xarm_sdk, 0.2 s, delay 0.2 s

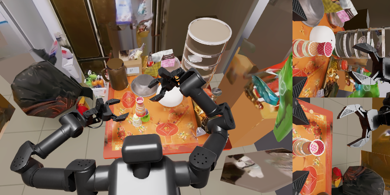R 492 -64 347, -1 73 -68, 100 2 1, 94. L 442 86 297, 47 -81 -36, -87 -50 -1, 108. Camera -142 -22 1224, 57 -2 -82, -6 -100 -2
right.set_servo_cartesian([492.5, -64.1, 346.9, 179.5, -46.9, 91.6])
right.set_gripper_position(741)
left.set_servo_cartesian([442.1, 86.0, 297.1, -178.3, -68.7, -61.6])
left.set_gripper_position(850)

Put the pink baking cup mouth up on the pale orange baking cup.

right.set_servo_cartesian([493.9, -80.7, 364.6, 178.8, -46.8, 92.2])
right.set_gripper_position(850)
left.set_servo_cartesian([442.1, 86.0, 297.0, -178.5, -68.7, -61.4])
left.set_gripper_position(848)
